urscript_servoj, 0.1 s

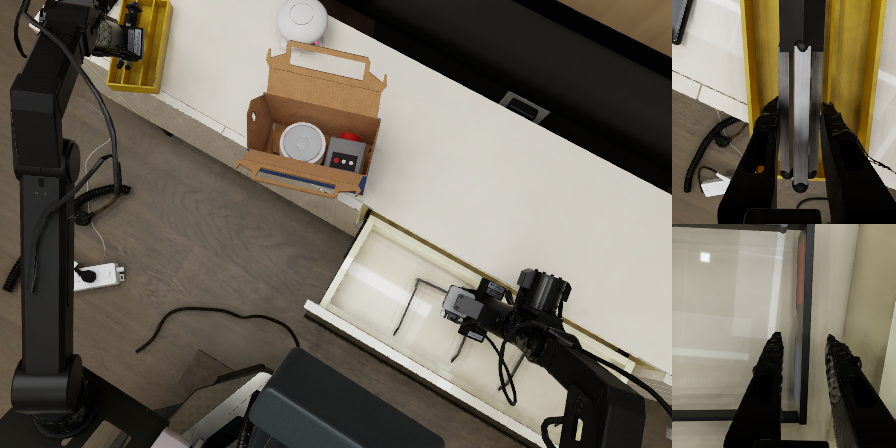R joints 14 128 -83 4 21 -82, 416 -138 -66, 6 55 -83, 99 9 14, 27. L joints 32 132 -129 38 -10 1, 494 610 59, 32 26 -91, 41 -90 -11, 24. Camera 277 43 869, 15 9 -98, 51 -86 0
servoj([0.2381, 2.2302, -1.4513, 0.0756, 0.3740, -1.4264]) # right
rq_move(186) # right
servoj([0.5643, 2.3039, -2.2554, 0.6588, -0.1662, 0.0140]) # left
rq_move(195) # left

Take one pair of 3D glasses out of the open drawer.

servoj([0.2493, 2.2509, -1.4548, 0.0483, 0.3674, -1.4172]) # right
rq_move(189) # right
servoj([0.5549, 2.3086, -2.2334, 0.6301, -0.1594, 0.0085]) # left
rq_move(230) # left
